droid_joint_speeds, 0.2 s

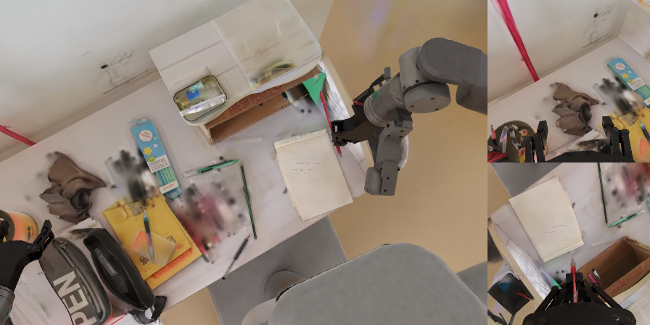R joints 59 70 -67 -124 -7 -17 75, 292 -168 232, 0 29 -96, 36 89 27, 4. L joints 29 32 -46 -112 -13 38 -59, 360 444 221, 76 -28 -59, -36 -93 -1, 72. Camera 173 77 1058, 18 -7 -98, -37 -93 0

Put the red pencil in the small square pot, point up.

[0.48, 0.16, -0.08, 0.33, 0.85, 0.17, 0.21, 1.00, 0.00, 0.00, 0.00, 0.00, 0.00, 0.00, 0.00, 0.00]
